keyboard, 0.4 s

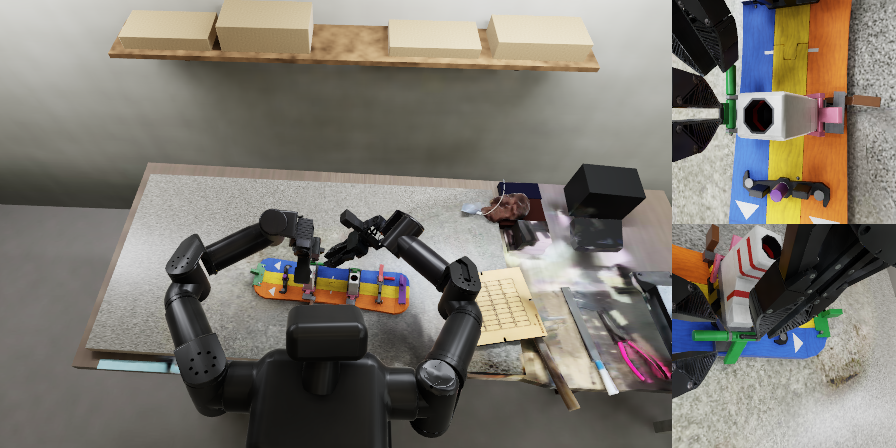R -27 1272 645, -73 67 -12, 7 26 96, 27. L -86 1243 641, 3 97 23, -100 1 9, 9. Camera 1344, 0 85 53, 100 0 0

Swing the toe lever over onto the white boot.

R> a7 f8 s1 x1 L> f3 w13 k1 z7
